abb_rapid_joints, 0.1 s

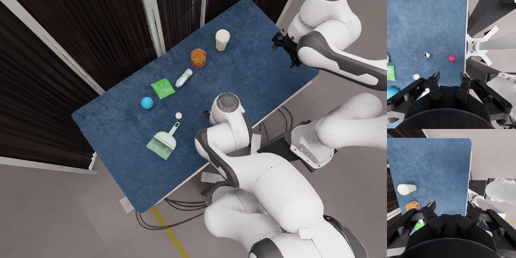R joints 0 -40 0 -153 0 113 44, 336 -251 316, 1 0 -100, -100 -2 -1, 85. L joints -13 -29 -17 -169 -13 139 29, 281 105 161, -1 0 -100, -100 3 1, 56. Camera 157 336 1144, 18 -15 -97, -60 -80 1
T_ROB_R: MoveAbsJ [0.5,-40.4,-0.1,-152.7,-0.4,113.2,44.0], vmax, fine, tool0;
T_ROB_R: g_MoveTo 84.9;
T_ROB_L: MoveAbsJ [-12.8,-28.6,-16.9,-168.5,-12.9,139.4,28.5], vmax, fine, tool0;
T_ROB_L: g_MoveTo 56.1;

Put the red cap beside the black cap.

T_ROB_L: MoveAbsJ [-13.3,-25.0,-18.6,-168.9,-13.6,143.9,26.5], vmax, fine, tool0;
T_ROB_L: g_MoveTo 56.0;
